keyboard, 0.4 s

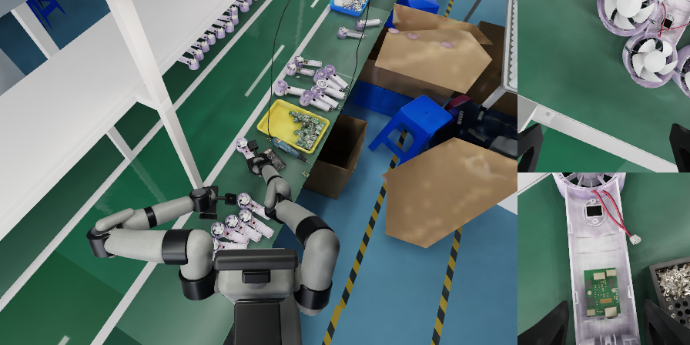R -28 1216 740, -26 78 56, 91 0 41, 52. L -201 1092 442, -1 100 3, 3 3 -100, 89. Camera 1245, 0 87 49, 100 0 0

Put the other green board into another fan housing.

R> a8 r42 w10 L> x1
